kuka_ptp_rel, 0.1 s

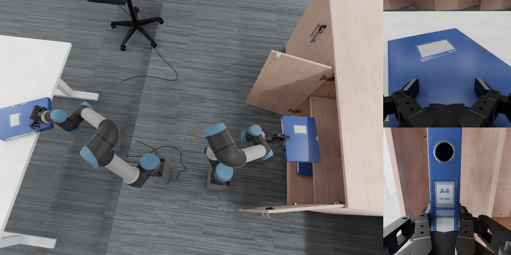R joints -238 -93 136 -43 117 -90, 276 -648 685, 9 -100 0, 0 0 -100, 36. L joints -119 -67 96 -179 -66 -14, 160 1024 801, 2 89 -46, 100 -2 1, 85. Camera -249 -66 2183, 33 4 -94, 13 -99 0

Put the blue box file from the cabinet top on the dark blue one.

R: PTP_REL {A1 0.20, A2 2.39, A3 0.62, A4 -3.05, A5 0.38, A6 0.00}
R: GRIP(0.0)
L: PTP_REL {A1 -0.58, A2 -0.78, A3 -0.20, A4 1.29, A5 0.92, A6 -0.62}
L: GRIP(85.0)
